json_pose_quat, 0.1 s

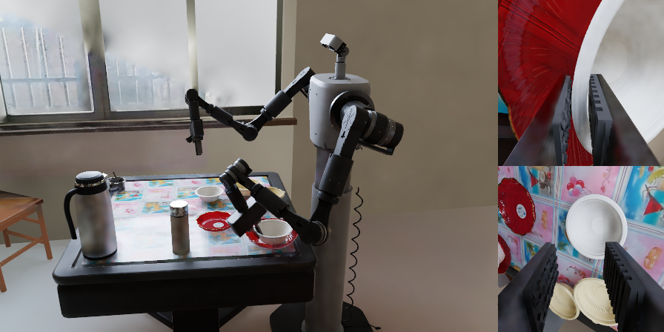R 592 -224 225, -8 46 -88, 17 -87 -47, 29. L 375 301 61, -43 -23 -87, -75 -45 49, 11. Camera 567 1775 878, -10 -93 -34, -99 11 0
{"right": {"position": [0.592, -0.224, 0.225], "rotation": [0.241, -0.966, -0.093, 0.021], "gripper": 0.029}, "left": {"position": [0.375, 0.301, 0.061], "rotation": [0.213, 0.840, -0.481, -0.132], "gripper": 0.011}}

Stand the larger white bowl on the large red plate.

{"left": {"gripper": 0.010}}
